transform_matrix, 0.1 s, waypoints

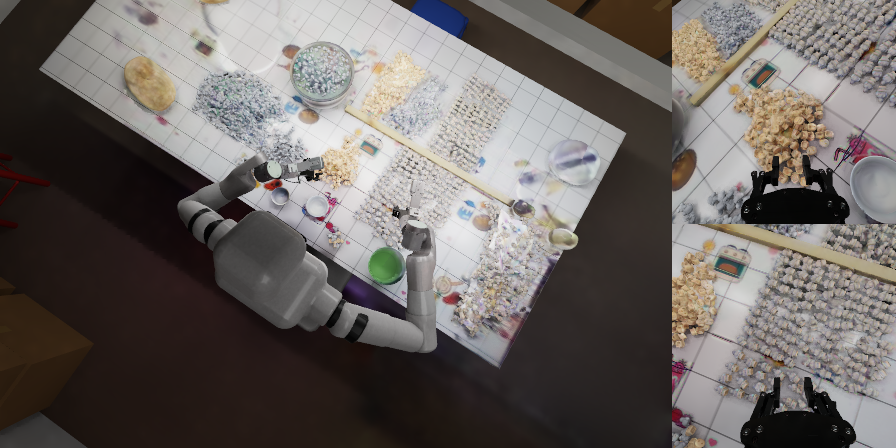R 419 -228 162, 44 20 -87, 37 -93 -3, 31. L 387 141 118, 57 -39 -72, -70 -69 -19, 31. Camera 110 -128 1303, 11 7 -99, 54 -84 0
right matrix: 0.816 0.375 0.441 0.419 0.315 -0.927 0.204 -0.228 0.485 -0.027 -0.874 0.162; gripper: 0.031
left matrix: 0.424 -0.703 0.571 0.387 -0.617 -0.686 -0.386 0.141 0.663 -0.189 -0.725 0.118; gripper: 0.031

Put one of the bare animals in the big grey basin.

right matrix: 0.857 0.399 0.325 0.376 0.363 -0.916 0.169 -0.236 0.365 -0.027 -0.931 0.159; gripper: 0.030
left matrix: 0.354 -0.841 0.409 0.332 -0.786 -0.505 -0.358 0.114 0.507 -0.194 -0.840 0.106; gripper: 0.030
